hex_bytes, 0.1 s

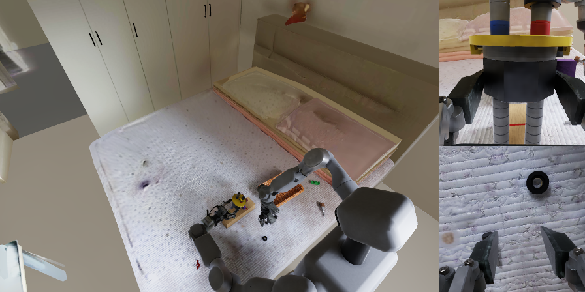R 294 1421 652, 8 99 -15, -84 -2 -54, 47. L 106 1270 716, 78 0 63, 62 13 -77, 64. Camera 1495, 0 73 69, 100 0 0

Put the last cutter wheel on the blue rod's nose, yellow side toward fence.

84083080280A82D86275E8008008008008008007ED
